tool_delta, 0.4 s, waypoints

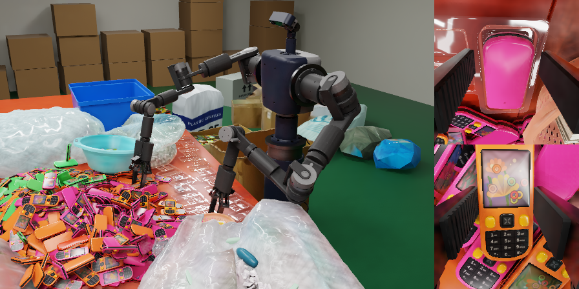R -347 826 1755, -17 96 -23, -80 0 60, 44. L -10 844 1508, -26 96 -13, 43 0 -90, 54. Camera 875, 0 34 94, 100 0 0

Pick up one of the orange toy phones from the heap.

R492502496500500500492 L500496494500500500501
